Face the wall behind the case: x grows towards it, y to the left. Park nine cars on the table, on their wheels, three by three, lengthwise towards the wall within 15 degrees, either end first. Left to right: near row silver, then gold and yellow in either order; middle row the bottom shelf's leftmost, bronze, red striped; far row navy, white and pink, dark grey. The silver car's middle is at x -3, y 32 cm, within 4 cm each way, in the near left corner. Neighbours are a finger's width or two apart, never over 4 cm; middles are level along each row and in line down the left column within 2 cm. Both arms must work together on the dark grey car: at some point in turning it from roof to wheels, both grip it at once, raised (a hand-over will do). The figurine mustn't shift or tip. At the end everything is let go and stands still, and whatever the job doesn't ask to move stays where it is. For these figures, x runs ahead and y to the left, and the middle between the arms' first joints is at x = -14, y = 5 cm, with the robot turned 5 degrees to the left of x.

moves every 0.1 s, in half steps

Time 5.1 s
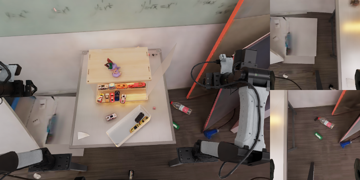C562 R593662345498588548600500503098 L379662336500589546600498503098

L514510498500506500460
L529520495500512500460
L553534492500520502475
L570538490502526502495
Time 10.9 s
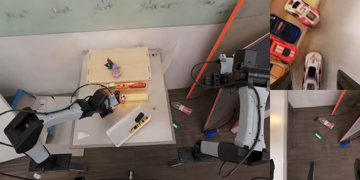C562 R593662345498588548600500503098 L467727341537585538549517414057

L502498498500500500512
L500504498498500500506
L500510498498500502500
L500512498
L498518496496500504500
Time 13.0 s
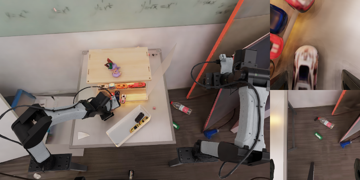C562 R593662345498588548600500503098 L466736340532589533548514413066

L495522493493500505500
L495524493493500505500
L495524493493500505500
L500500500500500500500
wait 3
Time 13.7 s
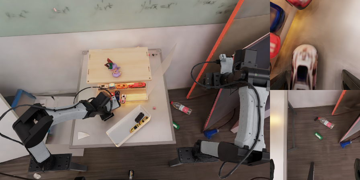C562 R593662345498588548600500503098 L465737340531589532548514413066

L500502500500500500460
L498502500500500500460
L498502498500500500473
L498502498498500500491
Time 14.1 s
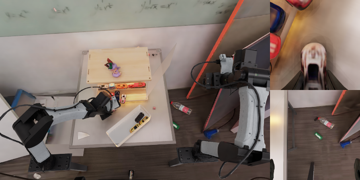C562 R593662345498588548600500503098 L466737340531589532548514413028

L498502498498500500492
L498502498498500502492
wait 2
L500494496500500500490
L503484492502500496490
L505468489505500495490
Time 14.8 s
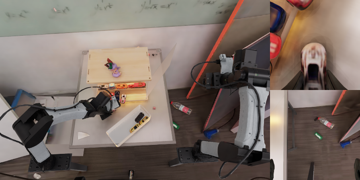C562 R593662345498588548600500503098 L465737340531589532548514414028

L510452485509500491490
L497440473509488489490
L484432464509478489490
L456436443507460493490
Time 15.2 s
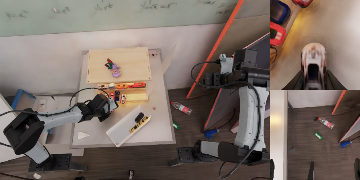C562 R593662345498588548600500503098 L464732336532588536552515416028

L435442432502444496490
L415456422498432498490
L403464418496424500490
L391480417496418502490
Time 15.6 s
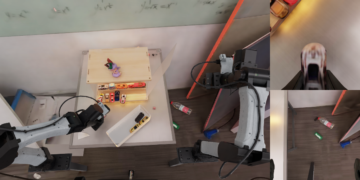C562 R593662345498588548600500503098 L452724322522587544575514435028

L385490414494416503490
L379504415493416505490
L375514415493414505490
L377520417495418505490
